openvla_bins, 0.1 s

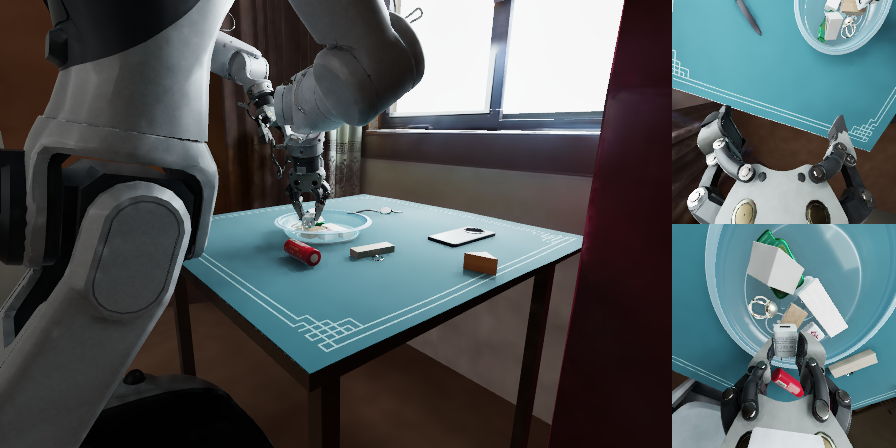R -60 -18 871, 3 89 45, 99 2 -11, 30. L -157 -233 1112, 40 92 -3, -53 21 -82, 120. Camera 259, 0 -97 -25

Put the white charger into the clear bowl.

129 129 128 127 128 128 92 128 128 128 128 128 128 255
